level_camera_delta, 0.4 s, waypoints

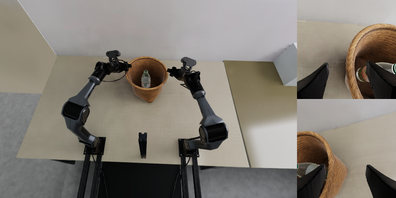R 187 756 578, -13 70 70, 94 31 -14, 64. L -143 786 644, 30 70 64, 94 -31 -10, 61. Camera 1050, 2 89 47, 100 -2 0

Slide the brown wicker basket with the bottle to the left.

R452540519500500500482 L516530510500500500484
